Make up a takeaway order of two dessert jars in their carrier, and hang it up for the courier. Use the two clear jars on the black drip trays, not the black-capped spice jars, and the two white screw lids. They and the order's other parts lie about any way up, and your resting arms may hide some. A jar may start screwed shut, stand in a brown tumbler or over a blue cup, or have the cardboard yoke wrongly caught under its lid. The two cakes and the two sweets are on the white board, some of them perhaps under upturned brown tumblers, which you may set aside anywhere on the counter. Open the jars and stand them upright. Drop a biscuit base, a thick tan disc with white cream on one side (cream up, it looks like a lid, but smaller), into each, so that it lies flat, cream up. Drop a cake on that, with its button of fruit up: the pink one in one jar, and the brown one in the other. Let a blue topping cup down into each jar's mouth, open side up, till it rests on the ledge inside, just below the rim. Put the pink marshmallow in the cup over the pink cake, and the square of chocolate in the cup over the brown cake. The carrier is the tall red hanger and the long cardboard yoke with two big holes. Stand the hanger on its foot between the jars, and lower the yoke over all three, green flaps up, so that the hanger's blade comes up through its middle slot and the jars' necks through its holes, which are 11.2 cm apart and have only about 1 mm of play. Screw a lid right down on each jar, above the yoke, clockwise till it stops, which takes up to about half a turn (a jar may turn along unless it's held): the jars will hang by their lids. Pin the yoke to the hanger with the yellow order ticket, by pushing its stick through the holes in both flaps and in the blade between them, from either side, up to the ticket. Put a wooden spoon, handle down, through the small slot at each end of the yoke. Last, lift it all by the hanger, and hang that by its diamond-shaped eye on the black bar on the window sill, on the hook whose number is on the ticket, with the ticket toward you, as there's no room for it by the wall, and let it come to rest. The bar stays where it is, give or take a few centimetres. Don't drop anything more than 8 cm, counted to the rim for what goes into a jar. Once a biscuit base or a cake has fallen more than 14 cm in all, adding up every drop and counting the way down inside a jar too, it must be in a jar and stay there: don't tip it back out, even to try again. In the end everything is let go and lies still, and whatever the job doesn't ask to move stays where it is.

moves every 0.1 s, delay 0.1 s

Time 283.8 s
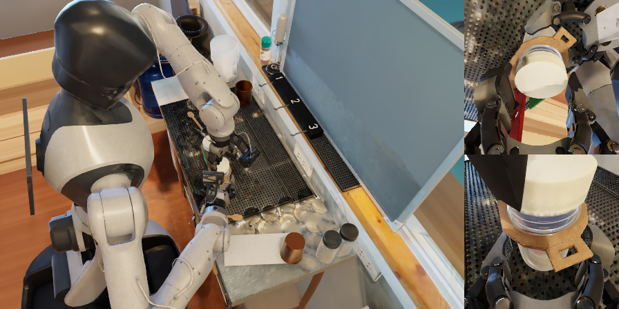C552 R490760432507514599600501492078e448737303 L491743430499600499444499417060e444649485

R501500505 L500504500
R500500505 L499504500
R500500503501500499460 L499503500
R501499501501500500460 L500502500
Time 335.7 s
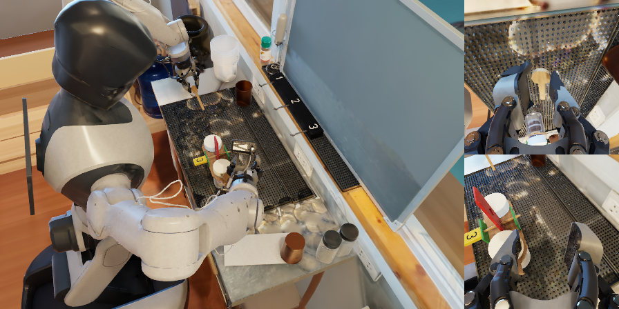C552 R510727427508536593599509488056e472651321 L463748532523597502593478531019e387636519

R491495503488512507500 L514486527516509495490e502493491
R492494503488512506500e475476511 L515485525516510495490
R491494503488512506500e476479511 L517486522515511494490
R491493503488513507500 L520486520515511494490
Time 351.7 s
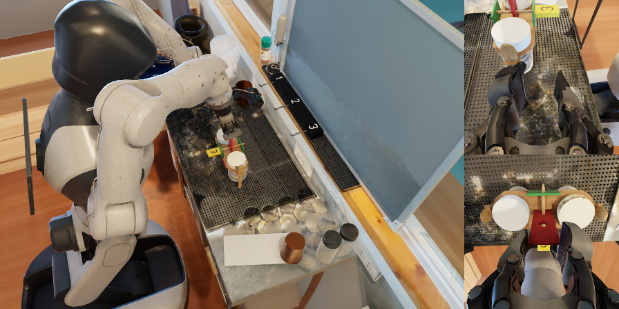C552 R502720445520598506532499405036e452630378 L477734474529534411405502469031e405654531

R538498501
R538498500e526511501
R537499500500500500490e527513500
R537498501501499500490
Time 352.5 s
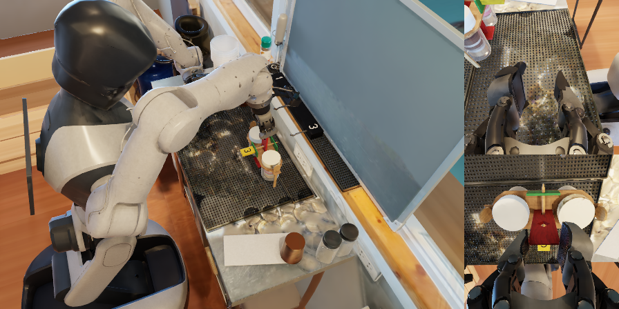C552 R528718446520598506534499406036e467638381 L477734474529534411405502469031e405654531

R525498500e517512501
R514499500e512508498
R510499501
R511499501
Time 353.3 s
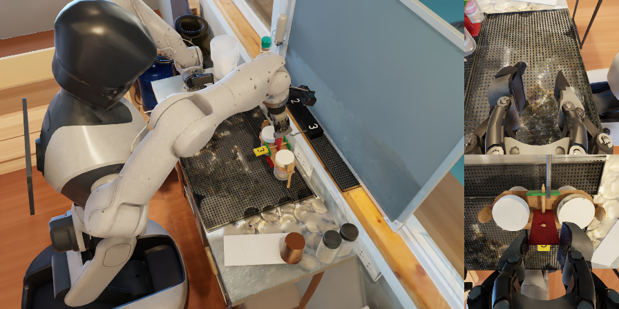C552 R539718446520598507535499406036e474644383 L477734474529534411405502469031e405654531

R507499500
R507499500
R507499500
R505499500
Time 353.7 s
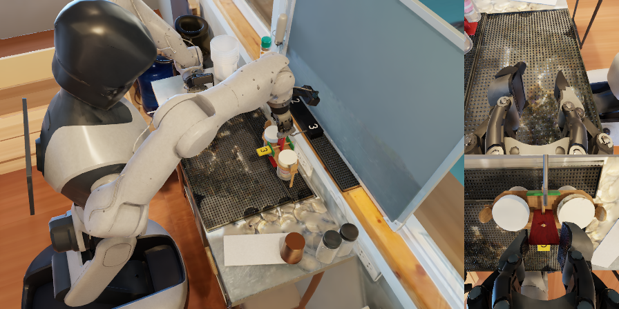C552 R542718446520598507535500406036e475645384 L477734474529534411405502469031e405654531

R503499500
hold
hold
hold
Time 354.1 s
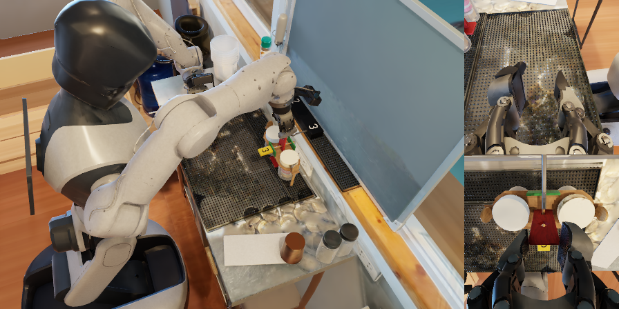C552 R542718446520598507535500406036e476646384 L477734474529534411405502469031e405654531

hold
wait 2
R506498502
R513498504
R514499505
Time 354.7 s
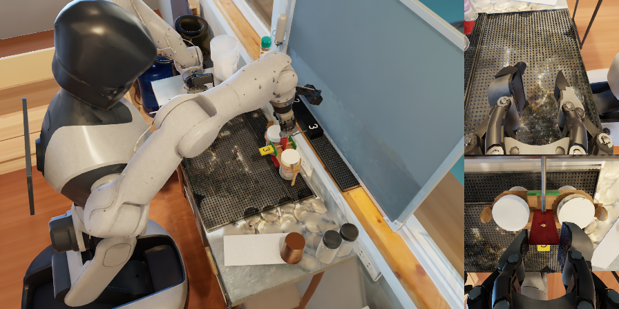C552 R544717446520598507535499406036e476647385 L477734474529534411405502469031e405654531

R512501505499500500490
R507501503
R505503503
R505504502
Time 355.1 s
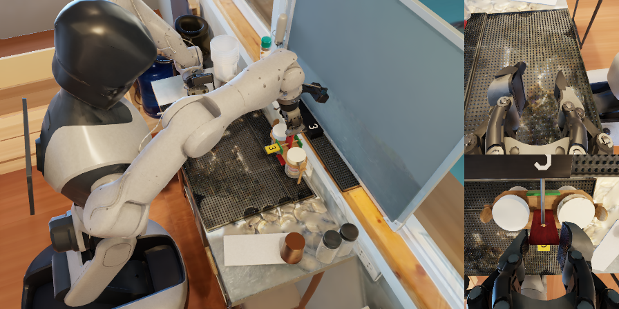C552 R548717448520598506535498406036e479651389 L477734474529534411405502469031e405654531

R504503502
R503503501
R503504502
R504505501
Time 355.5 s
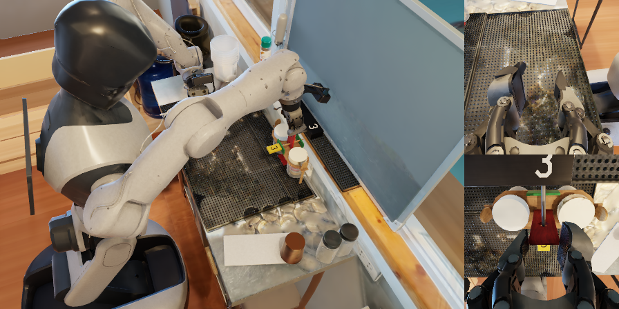C552 R550718449520598506535498406036e480653390 L477734474529534411405502469031e405654531

R503505501
R502505501
R501504501
R501502500e504501496
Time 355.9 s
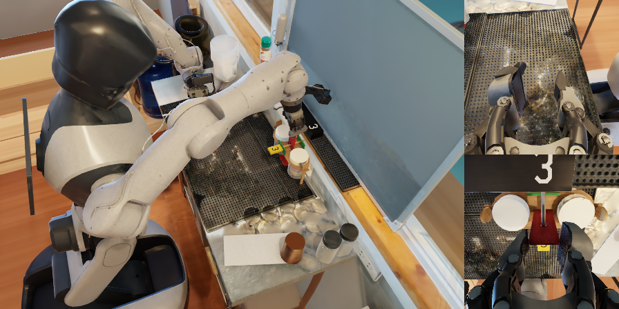C552 R551720449520598506535498406036e481654390 L477734474529534411405502469031e405654531

Re503501496
hold
hold
R499501500501500500520
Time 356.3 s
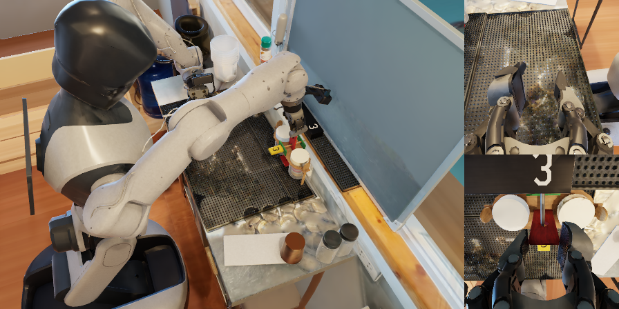C552 R551720449521598505535498406036e481655390 L477734474529534411405502469031e405654531

R499501500501500500520
R500500500500500500517
hold
hold
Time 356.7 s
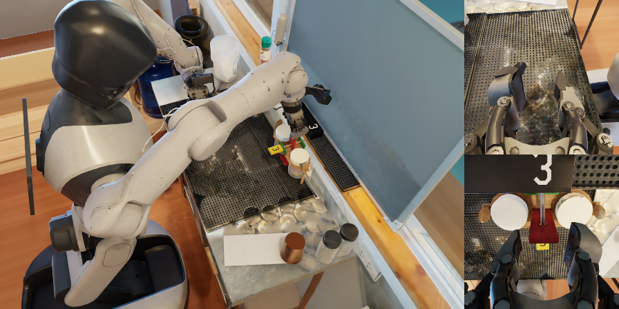C552 R551719449521598506535499406054e481655389 L477734474529534411405502469031e405654531

R499503500
R499502500
hold
hold
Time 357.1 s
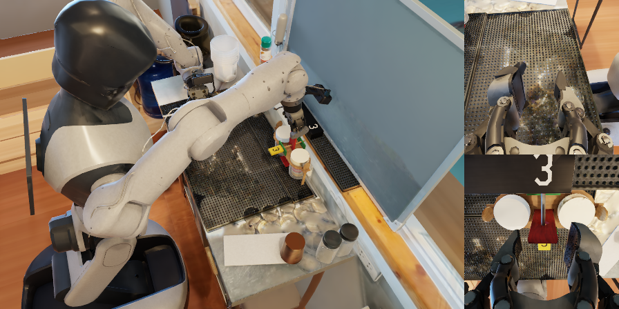C552 R551720449521598506535498406054e481654389 L477734474529534411405502469031e405654531

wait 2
R493494498
R488486495
R484476494
R482472493
R481472493
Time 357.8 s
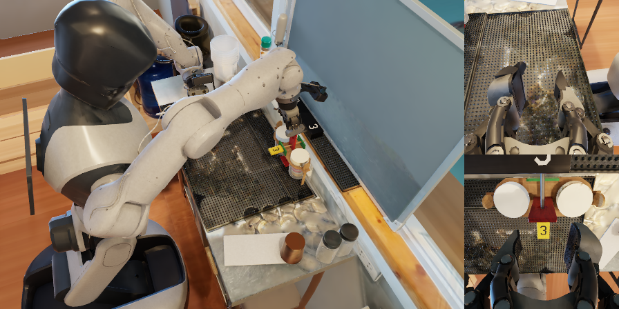C552 R546714447520598505535498406054e478649387 L477734474529534411405502469031e405654531

R482473493
R489484496
R496493500
hold
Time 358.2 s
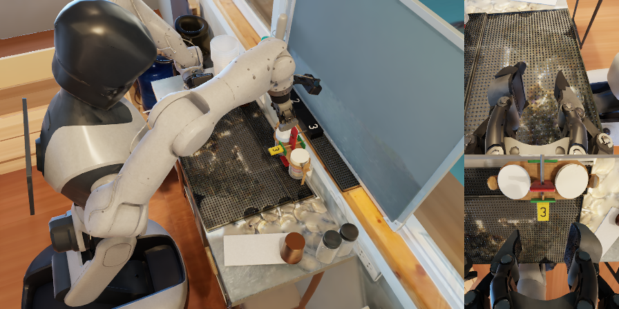C552 R541706445521598506535498406054e473643383 L477734474529534411405502469031e405654531

hold
hold
hold
hold
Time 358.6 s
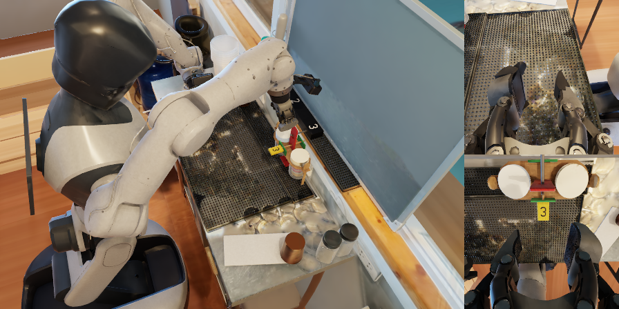C552 R540706445521598506535498406054e473643383 L477734474529534411405502469031e405654531

hold
hold
hold
hold
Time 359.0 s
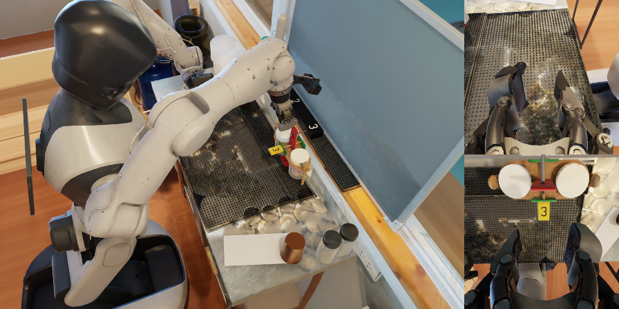C552 R540706445521598506535498406054e473643383 L477734474529534411405502469031e405654531

hold
hold
hold
hold
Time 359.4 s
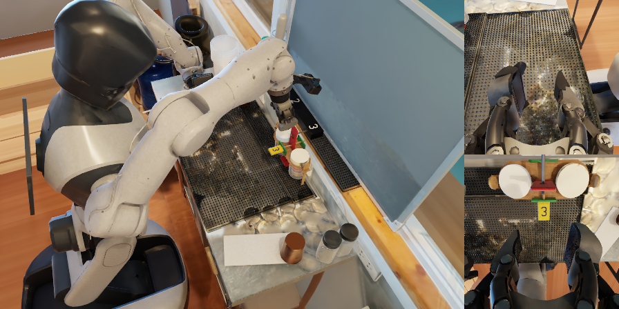C552 R540706445521598506535498406054e473643383 L477734474529534411405502469031e405654531

done
